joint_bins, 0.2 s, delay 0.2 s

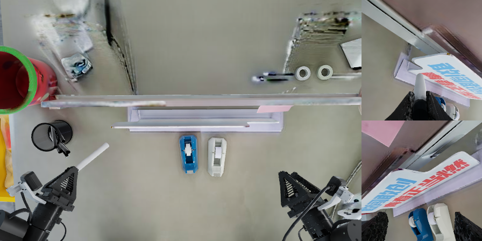R joints -14 70 62 -36 -32 34, 349 -224 251, 72 36 -59, -25 -66 -71, 62. L joints 31 80 71 -42 41 -15, 360 316 252, 74 -32 -59, 21 -73 65, 13. Camera 563 6 946, -11 5 -99, -1 -100 -5

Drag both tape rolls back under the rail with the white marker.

128 125 113 149 117 146 140 121 121 115 138 137 111 0
